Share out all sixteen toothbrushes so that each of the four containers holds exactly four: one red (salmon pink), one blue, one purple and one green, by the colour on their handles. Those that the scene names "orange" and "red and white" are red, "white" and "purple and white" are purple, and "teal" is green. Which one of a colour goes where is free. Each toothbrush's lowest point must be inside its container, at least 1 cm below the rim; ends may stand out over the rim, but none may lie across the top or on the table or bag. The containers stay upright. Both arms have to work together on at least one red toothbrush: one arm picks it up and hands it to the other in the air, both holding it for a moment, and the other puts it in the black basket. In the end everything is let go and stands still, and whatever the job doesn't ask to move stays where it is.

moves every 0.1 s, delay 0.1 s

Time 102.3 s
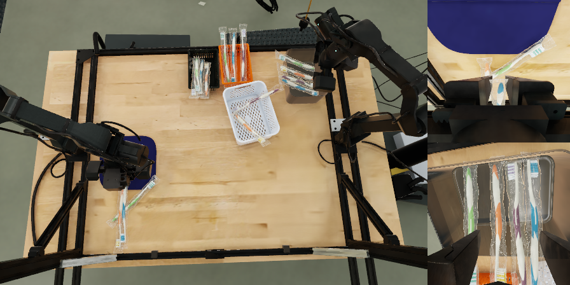C575 R584724374492598515490514402049 L435738282501590456600501504018

L546478537513488502490
L553476540515484501490
L552476540517483501490
L553476540518481500490
L552476541519480499490
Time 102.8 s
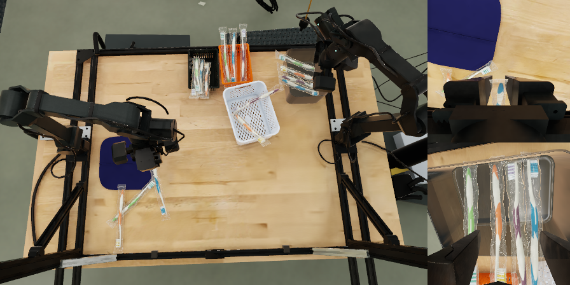C575 R584724374492598515490514402049 L458727302505598479596501528018

L553476541519478497490
L552476541519478496490
L552475541518478495490
L552475541518479494490
L553479542517481489490
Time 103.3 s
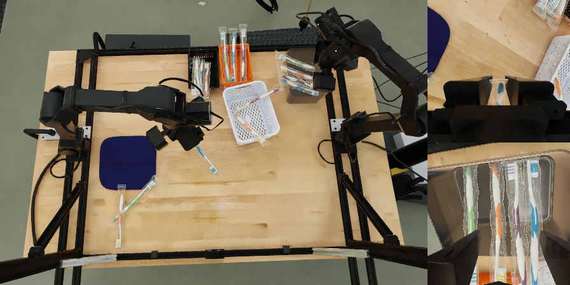C575 R584724374492598515490514402049 L484716324511598515580482558018

L553483543516482485490
L546502539514485487490
L540516534511487490490
L525530526508490496490
L514534518505492500490
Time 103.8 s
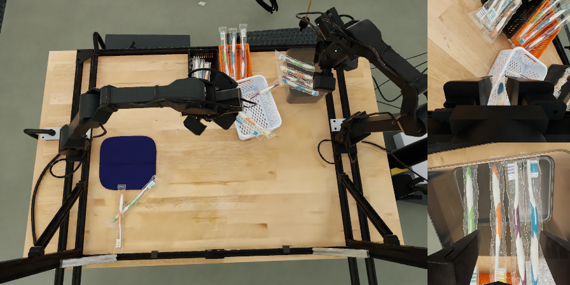C575 R584724374492598515490514402049 L505716343520588542557454568017

L505528510502495502490
L502519507501498502490
L500510503501500502514
L500506500500500501509
L499503500500500501508
